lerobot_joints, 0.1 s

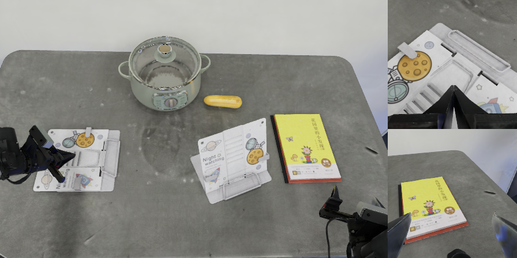R joints -46 26 20 -14 -29 -9, 227 -417 186, 91 -26 -33, -28 -96 -1, 88. L joints 21 97 54 -25 43 59, 369 316 71, 48 -55 -68, -73 -68 3, 0. Camera -8 5 847, 53 -5 -85, 0 -100 5
{"right_j1.pos": -46.5, "right_j2.pos": 25.5, "right_j3.pos": 19.6, "right_j4.pos": -13.7, "right_j5.pos": -29.2, "right_j6.pos": -9.2, "right_grip.pos": 100, "left_j1.pos": 20.8, "left_j2.pos": 97.2, "left_j3.pos": 54.3, "left_j4.pos": -24.6, "left_j5.pos": 43.2, "left_j6.pos": 59.3, "left_grip.pos": 0}

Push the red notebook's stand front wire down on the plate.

{"right_j1.pos": -46.5, "right_j2.pos": 25.5, "right_j3.pos": 19.6, "right_j4.pos": -13.7, "right_j5.pos": -29.2, "right_j6.pos": -9.2, "right_grip.pos": 100, "left_j1.pos": 14.5, "left_j2.pos": 93.9, "left_j3.pos": 50.6, "left_j4.pos": -17.5, "left_j5.pos": 39.5, "left_j6.pos": 50.2, "left_grip.pos": 0}
